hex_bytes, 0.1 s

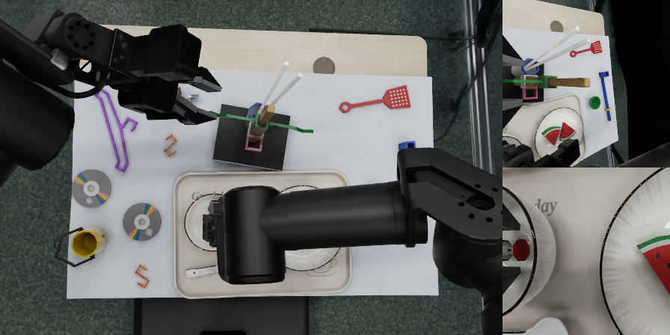R -8 823 -62, -20 98 -1, 0 -1 -100, 37. L -19 561 126, 69 72 -11, -15 -1 -99, 34. Camera 867, 8 100 6, 100 -8 0

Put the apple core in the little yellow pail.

80280781F800800800A3F800800800800800800AD5
